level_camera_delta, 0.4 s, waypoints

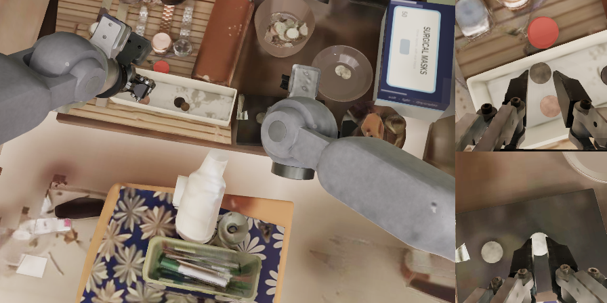R 113 919 350, 6 91 41, 99 0 -15, 15. L -154 926 426, 22 91 35, 85 0 -53, 25. Camera 950, 0 95 30, 100 0 0

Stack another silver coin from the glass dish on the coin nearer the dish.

R500502500500500500511 L499508498500501500493
